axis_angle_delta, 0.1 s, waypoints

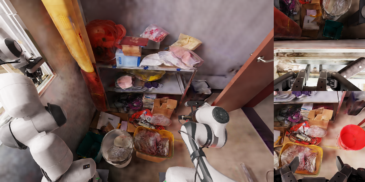R 346 -374 801, 46 -1 -89, 0 -100 1, 89. L 481 651 973, 2 -6 -100, -100 2 -2, 25. Camera -79 -31 1524, 68 2 -73, 4 -100 1

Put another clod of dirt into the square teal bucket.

left position: 0.0 0.5 -0.3; rotation: 0.70 0.46 0.55 1.6; gripper: 0.0
